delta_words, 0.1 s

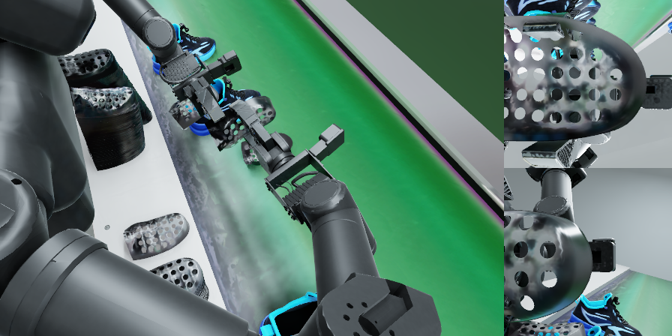R -25 544 527, -54 5 84, 23 97 10, 87. L -50 554 491, 49 -2 -87, -24 -97 -11, 87. Camera 793, 0 81 59, 100 0 0

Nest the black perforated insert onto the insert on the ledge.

R right 0 close 26 L right 0 tipaway 0 open 21
